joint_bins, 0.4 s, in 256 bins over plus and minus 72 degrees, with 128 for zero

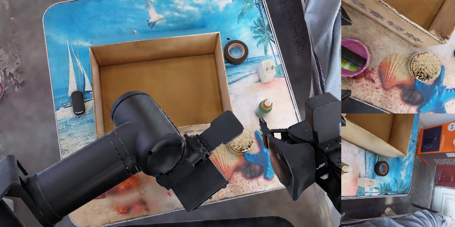R joints 37 -14 0 -135 -12 43 -2, 362 -235 158, 81 10 -58, 15 -99 4, 105. L joints -40 15 -75 -92 74 78 31, 297 -35 54, 8 -17 -98, -90 -43 0, 92. Camera 164 36 985, 27 -6 -96, -20 -98 0

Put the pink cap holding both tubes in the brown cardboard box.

128 128 128 128 128 128 128 255 125 127 115 137 123 113 120 222
